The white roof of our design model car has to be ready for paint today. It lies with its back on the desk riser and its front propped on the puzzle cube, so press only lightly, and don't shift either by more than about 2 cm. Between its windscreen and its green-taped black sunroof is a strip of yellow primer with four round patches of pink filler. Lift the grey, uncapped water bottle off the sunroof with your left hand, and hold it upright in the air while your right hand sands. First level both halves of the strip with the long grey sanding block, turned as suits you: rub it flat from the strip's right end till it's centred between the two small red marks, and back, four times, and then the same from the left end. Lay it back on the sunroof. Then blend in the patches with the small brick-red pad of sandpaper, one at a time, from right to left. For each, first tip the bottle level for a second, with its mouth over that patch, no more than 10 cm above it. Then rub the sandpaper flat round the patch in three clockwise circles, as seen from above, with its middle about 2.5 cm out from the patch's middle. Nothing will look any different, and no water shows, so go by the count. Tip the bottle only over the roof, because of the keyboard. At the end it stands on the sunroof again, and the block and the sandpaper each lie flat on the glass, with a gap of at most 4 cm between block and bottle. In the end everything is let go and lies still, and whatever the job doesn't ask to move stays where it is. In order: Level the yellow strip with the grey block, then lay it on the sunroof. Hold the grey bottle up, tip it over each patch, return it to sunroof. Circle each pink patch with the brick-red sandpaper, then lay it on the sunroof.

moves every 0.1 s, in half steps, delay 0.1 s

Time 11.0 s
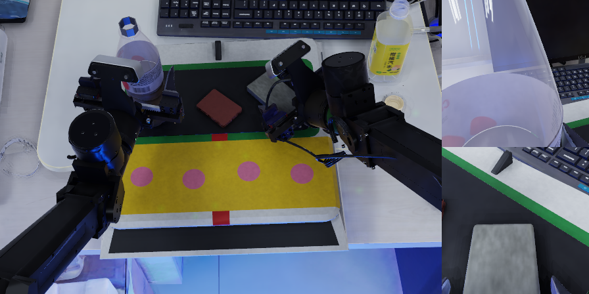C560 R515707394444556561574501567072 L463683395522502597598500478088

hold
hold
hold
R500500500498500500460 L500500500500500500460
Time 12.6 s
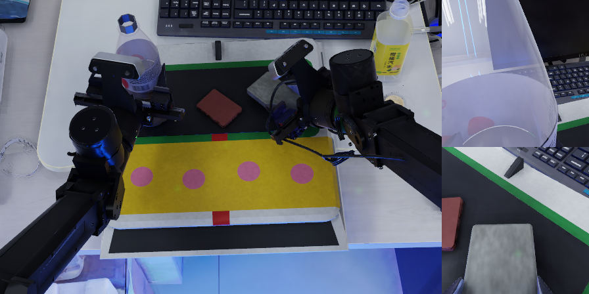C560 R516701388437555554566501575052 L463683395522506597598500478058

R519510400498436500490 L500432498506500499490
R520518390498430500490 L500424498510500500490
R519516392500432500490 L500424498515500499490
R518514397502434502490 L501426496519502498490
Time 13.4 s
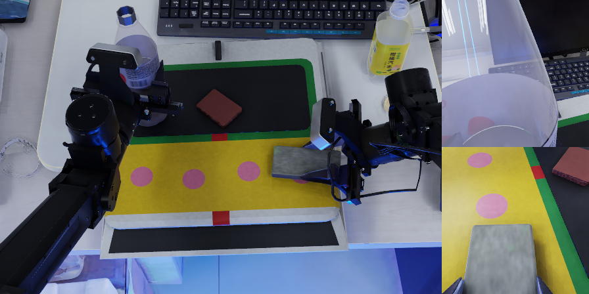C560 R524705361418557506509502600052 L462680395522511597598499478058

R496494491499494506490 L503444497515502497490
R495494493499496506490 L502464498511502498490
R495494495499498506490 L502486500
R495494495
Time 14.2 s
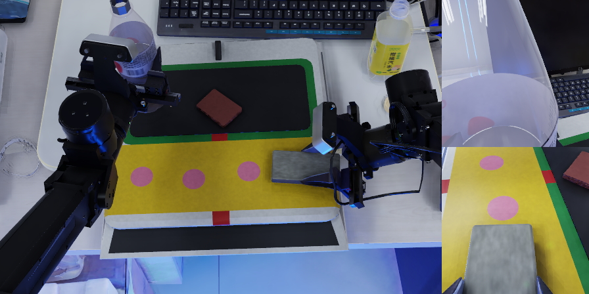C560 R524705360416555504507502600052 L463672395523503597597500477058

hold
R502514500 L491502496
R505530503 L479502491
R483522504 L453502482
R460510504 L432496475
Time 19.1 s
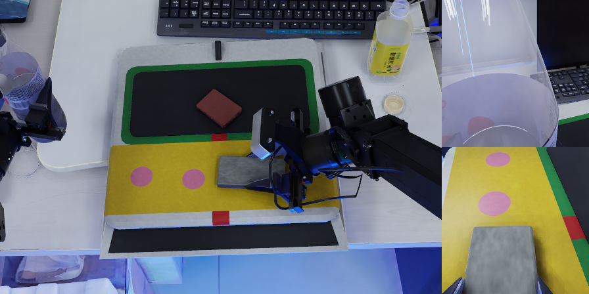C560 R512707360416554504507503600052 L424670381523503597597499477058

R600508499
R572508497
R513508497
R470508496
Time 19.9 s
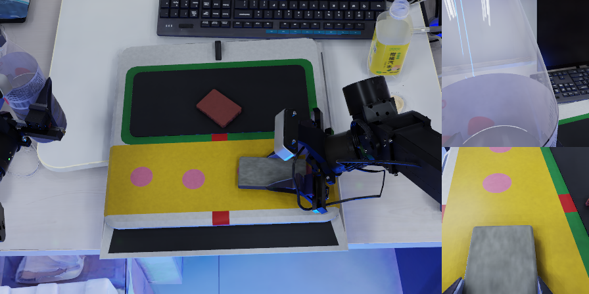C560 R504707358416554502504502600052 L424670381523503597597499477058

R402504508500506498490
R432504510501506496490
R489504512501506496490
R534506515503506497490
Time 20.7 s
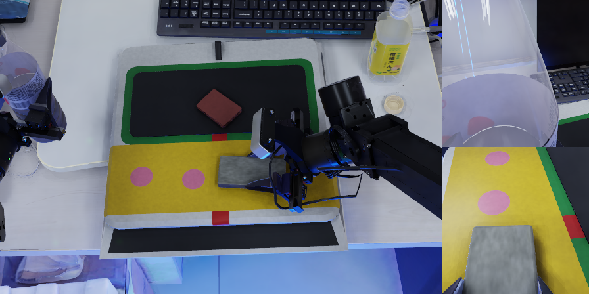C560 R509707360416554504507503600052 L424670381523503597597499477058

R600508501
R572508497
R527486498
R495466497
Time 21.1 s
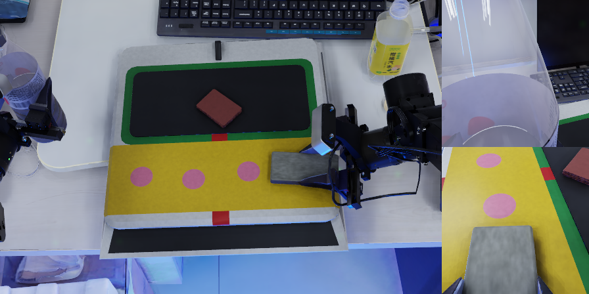C560 R524707360416554503507504600052 L424670381523503597597499477058

R455464501
R425474498
R390492499
R370496505501506496490
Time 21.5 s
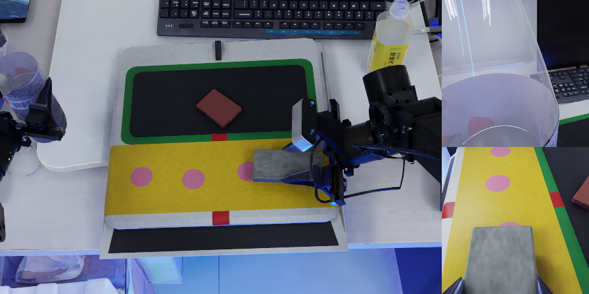C560 R511702358416554502504503600052 L424670381523503597597499477058

R351504509502506498490
R345512510500508498490
R346514510502508498490
R350512511502508498490
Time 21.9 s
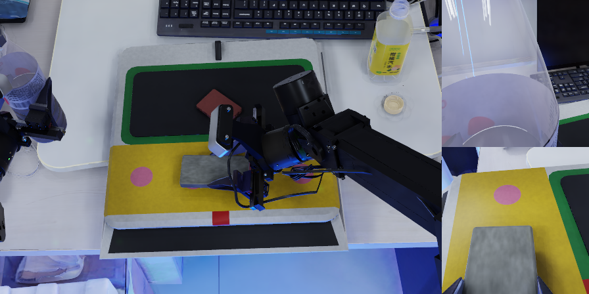C560 R481704357417555501504503600052 L424670381523503597597499477058

R371506511502508498490
R391502511502508498490
R426498511502506498490
R452500512502506498490
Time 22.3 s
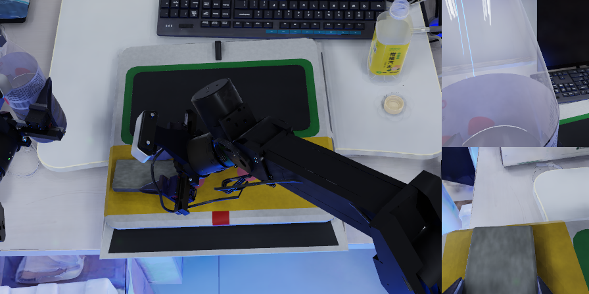C560 R459705357417555502504503600052 L424670381523503597597499477058

R477502511502506498490
R491502512502506498490
R498500510502504498490
R498498510
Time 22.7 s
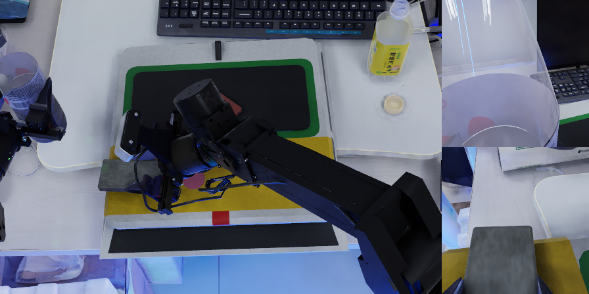C560 R457705357417556502505504600052 L424670381523503597597499477058

R498498510504504499490
R498500510504504499490
R498500508
R497498503
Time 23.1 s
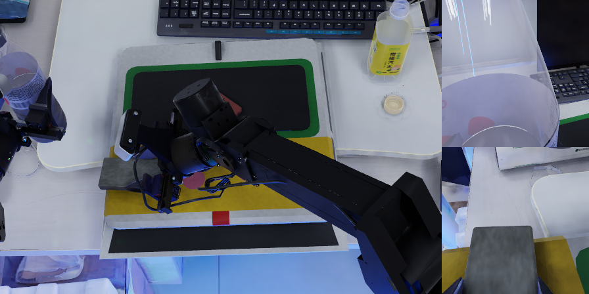C560 R457705358418557504506503600052 L424670381523503597597499477058

hold
hold
hold
hold
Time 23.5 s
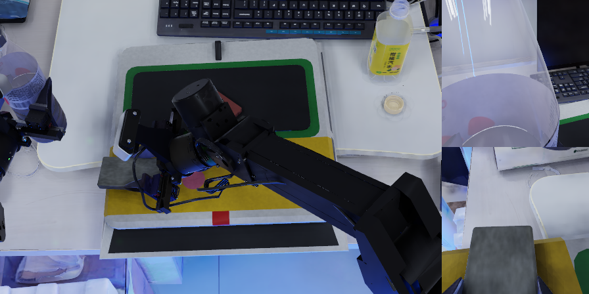C560 R456705358418556504507502600052 L424670381523503597597499477058

hold
R498512500
R494524499
R516522499
R541514499
R586506500
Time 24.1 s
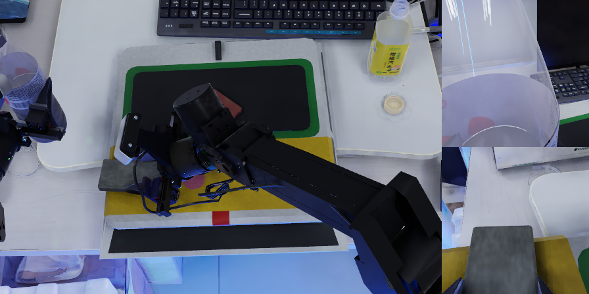C560 R458707358417555504506502600052 L424670381523503597597499477058

R620506501
R638506507
R636508505
R603508498
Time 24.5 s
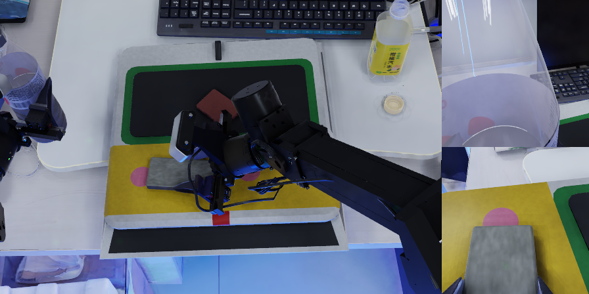C560 R482707359417555505507502600052 L424670381523503597597499477058

R573506495
R516506491
R472504488
R419502487
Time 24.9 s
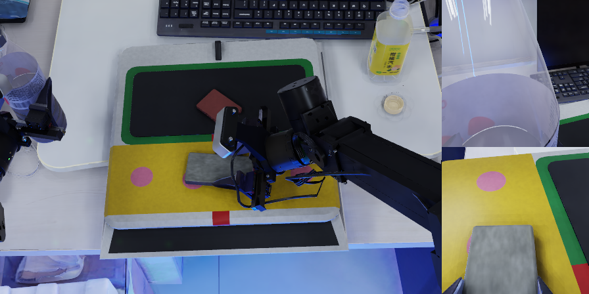C560 R488707360417555505507501600052 L424670381523503597597499477058

R386504490
R373502491
R375502494
R406502498
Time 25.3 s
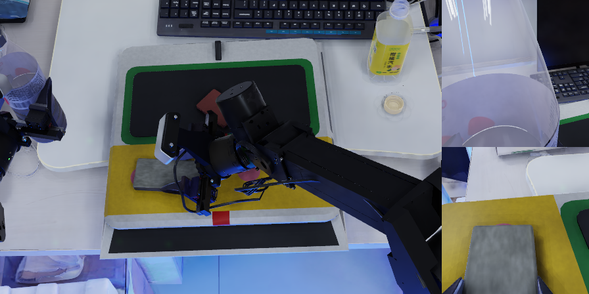C560 R464707359417555504505500600052 L424670381523503597597499477058

R437504497
R494504499
R538504504
R591504507
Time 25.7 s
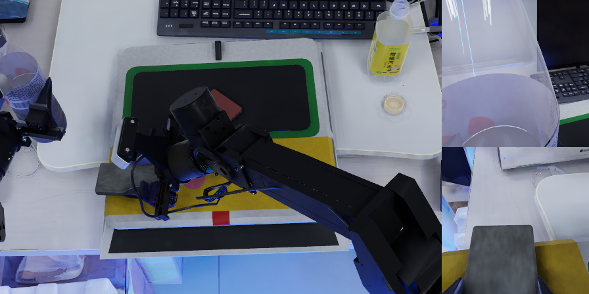C560 R460707357417556504506502600052 L424670381523503597597499477058

R623506508
R636506507
R634506504
R603508498
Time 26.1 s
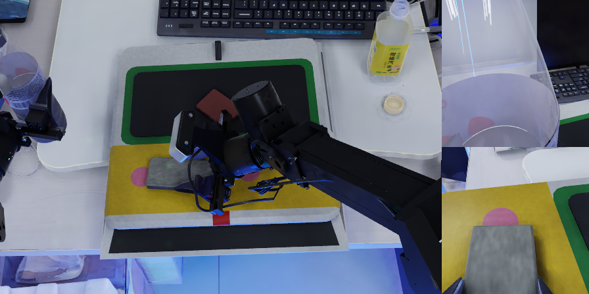C560 R482707359417555505508502600052 L424670381523503597597499477058

R573506495
R516504491
R472504488
R419502487
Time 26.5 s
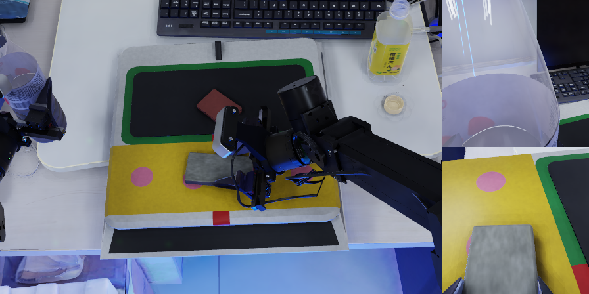C560 R488707360417555505507501600052 L424670381523503597597499477058

R386504490
R373502491
R375502494
R406502498
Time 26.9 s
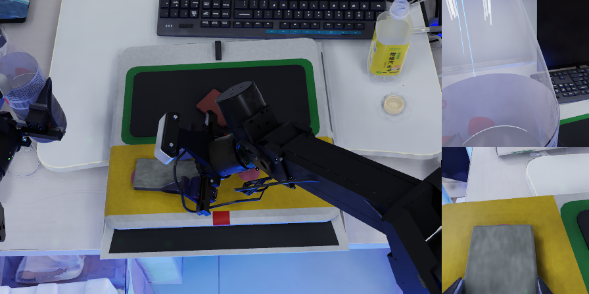C560 R461707358417555504505500600052 L424670381523503597597499477058

R437504497
R496504499
R538504504
R589504507
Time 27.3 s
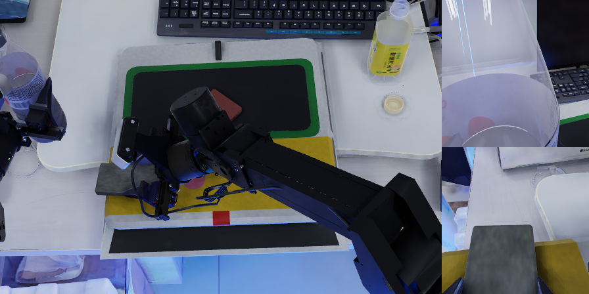C560 R458707357417556504506502600052 L424670381523503597597499477058

R621506508
R638506507
R636506505
R602506499
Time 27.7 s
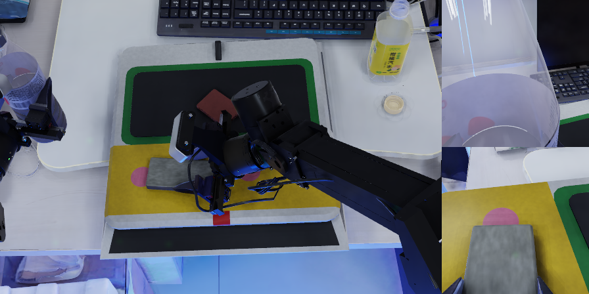C560 R482707359417555505508502600052 L424670381523503597597499477058

R573506495
R515506489
R470504485
R417502486
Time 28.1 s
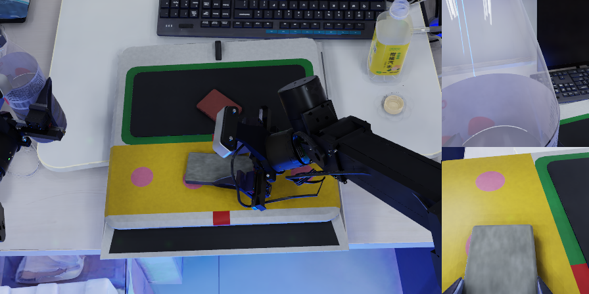C560 R488707360417556505507501600052 L424670381523503597597499477058

R386502490
R375502492
R377502494
R406502498
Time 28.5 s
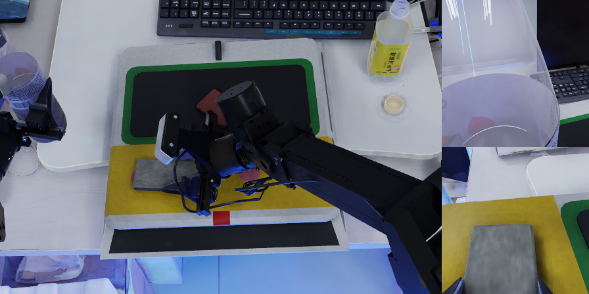C560 R464707359417555504505500600052 L424670381523503597597499477058

R437504497
R494504499
R538504504
R589506507
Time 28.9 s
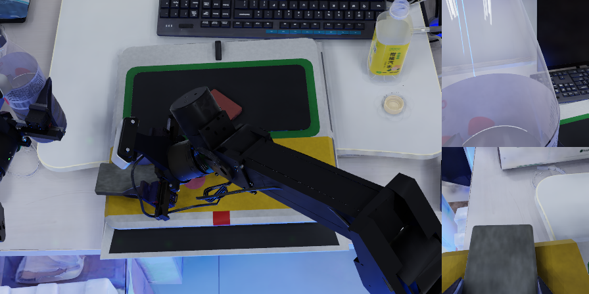C560 R460708357417556504506502600052 L424670381523503597597499477058

R621506508
R638506507
R636508505
R604506500
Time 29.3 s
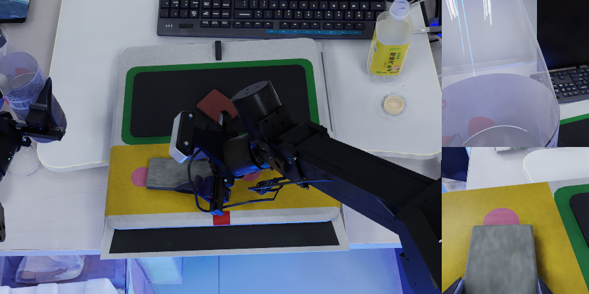C560 R482707359417555505507502600052 L424670381523503597597499477058

R573506495
R516506491
R470504485
R419502487
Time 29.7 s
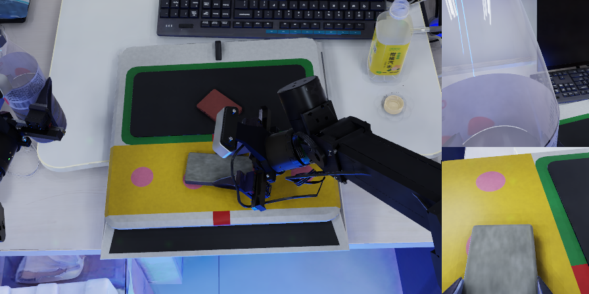C560 R488707360417556505507501600052 L424670381523503597597499477058

R387502492
R373502493
R375502494
R407502496
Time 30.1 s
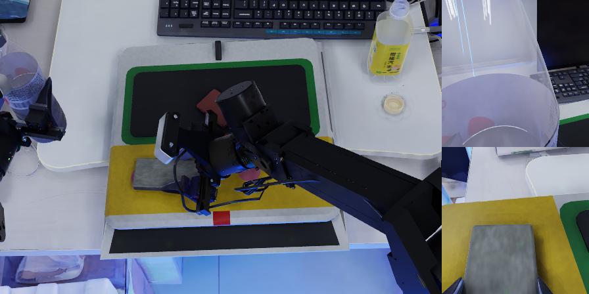C560 R463707359417555504505500600052 L424670381523503597597499477058

R439502497
R474484505497508497490
R501466515497514497490
R516462540498534500490
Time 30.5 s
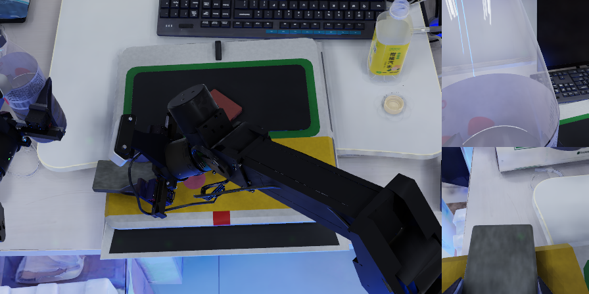C560 R455705358418556506509502600052 L424670381523503597597499477058

R522460560500550500490
R530472590500572500490
R537490606500588500490
R539496615500596502490
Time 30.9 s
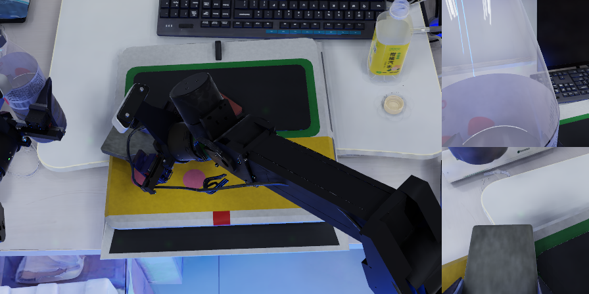C560 R460701373428558540548500588052 L424670381523503597597499477058

R535496614500596502490
R534506597498584502490
R536516579498572500490
R528528549498548498490
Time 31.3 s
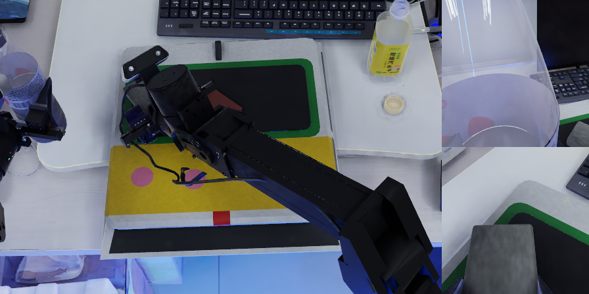C560 R464701392461556573588499548052 L424670381523503597597499477058

R521536527498530498490
R510530510498514500490
R505522505500506500490
R503508503
